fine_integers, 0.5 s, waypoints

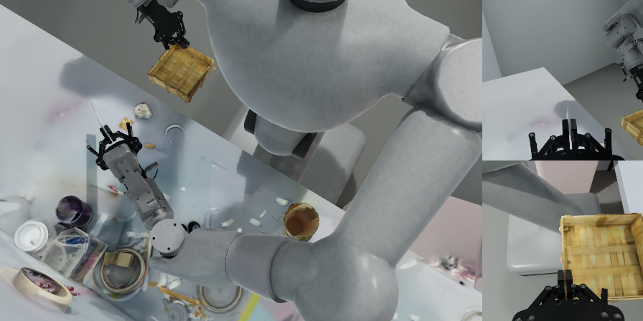R -75 -313 63, 3 70 -71, 100 -4 0, 2. L 231 -276 188, -43 -90 -7, -90 43 0, 2. Camera 356 102 952, -26 -15 -95, -50 86 0
-7539,-31286,6268,-17973,-17377,-7437,186,23054,-27609,18786,9074,-14474,8513,175

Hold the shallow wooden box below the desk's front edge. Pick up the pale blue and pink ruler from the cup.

-7526,-31260,6280,-17973,-17359,-7430,0,23089,-27075,14267,8956,-14669,8425,0
